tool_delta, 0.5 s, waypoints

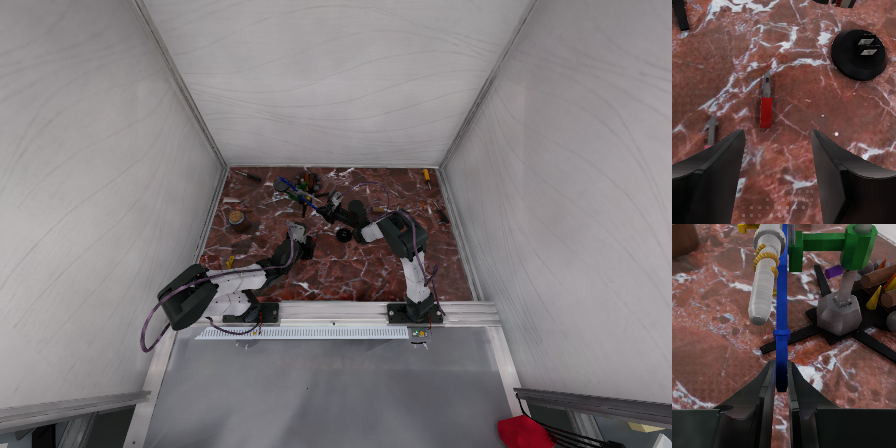R -59 868 588, -87 6 50, 49 -3 87, 8. L -98 874 435, 38 37 85, 92 -13 -36, 45. Camera 964, 1 86 51, 100 -1 0

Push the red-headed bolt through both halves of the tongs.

R500500500500500500492 L491494510508500514501
